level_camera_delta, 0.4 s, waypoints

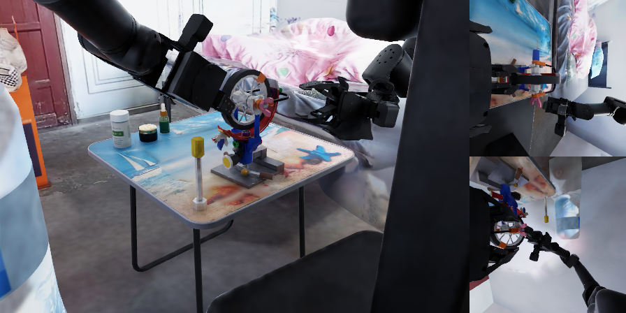R 153 265 907, -94 -15 -31, 12 -99 9, 55. L -23 274 903, 63 57 53, 64 0 -77, 18. Camera 461, 0 40 92, 100 0 0

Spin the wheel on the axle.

R500500500500500500501 L501506501501501498496
